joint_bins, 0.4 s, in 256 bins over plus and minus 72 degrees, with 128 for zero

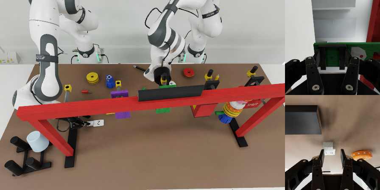R joints 3 27 -10 -107 51 111 50, 598 -305 30, -8 66 -75, -99 -10 2, 41. L joints -63 9 25 -118 128 134 -53, 661 73 289, 100 0 -2, 2 -2 100, 52. Camera 1047 -42 876, -58 3 -81, 3 100 2

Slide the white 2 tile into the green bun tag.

128 128 128 128 128 128 128 111 128 128 128 128 128 128 128 32
